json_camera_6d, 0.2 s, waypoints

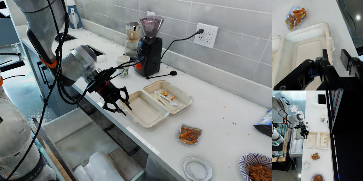R -39 89 769, 70 72 -5, -71 69 -14, 31. Camera 576, 0 -81 -58
{"arm": {"position": [-0.039, 0.089, 0.769], "rotation": [0.067, -0.135, -0.989, -0.714, 0.686, -0.142], "gripper": 0.031}}

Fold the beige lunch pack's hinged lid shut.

{"arm": {"position": [-0.027, 0.104, 0.788], "rotation": [0.072, -0.118, -0.990, -0.715, 0.686, -0.133], "gripper": 0.030}}
